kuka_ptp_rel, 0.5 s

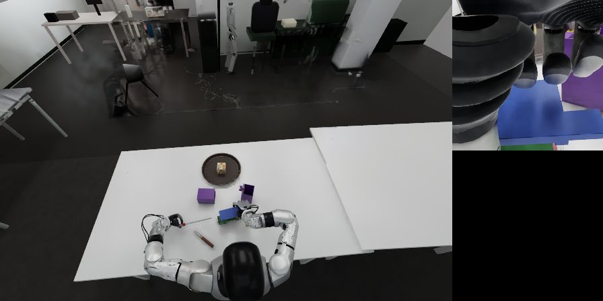R joints -74 -43 83 -28 51 73 -27, 300 -18 89, -6 27 -96, -99 -16 1, 51, tips -10 -71 134, -11 -135 132, 4 -79 86, 19 -84 84, 33 -87 74. L joints -40 81 -75 23 -32 -4 -31, 267 280 42, -33 -56 -76, 87 13 -48, 13, tips -10 82 132, -12 108 132, -1 79 85, 14 83 83, 28 83 77. Camera -73 42 1062, 64 -2 -77, -6 -100 -2

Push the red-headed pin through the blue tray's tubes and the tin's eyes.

R: PTP_REL {A1 0.33, A2 2.94, A3 2.54, A4 4.42, A5 -2.47, A6 -2.85, A7 0.79}
R: GRIP(4.9)
L: PTP_REL {A1 -1.31, A2 -1.01, A3 -0.04, A4 -1.96, A5 -0.25, A6 4.71, A7 0.34}
L: GRIP(0.0)
